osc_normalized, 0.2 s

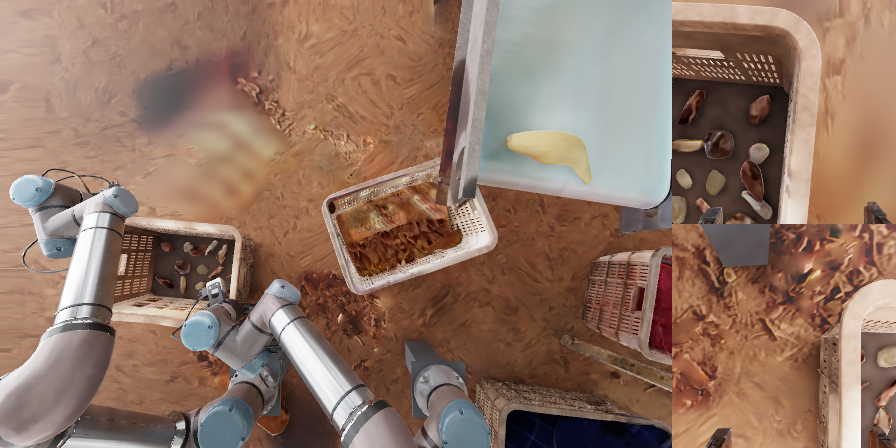R 264 323 362, 3 9 -100, 9 99 9, 88. L 541 708 379, -10 5 -99, 100 0 -10, 88. Camera 421 -38 1290, 10 6 -99, -2 -100 -6

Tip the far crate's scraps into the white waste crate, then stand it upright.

[-0.089, 0.136, -0.071, -0.005, 0.005, -0.003, -1.00, -0.003, 0.175, -0.106, 0.002, 0.002, -0.034, -1.00]
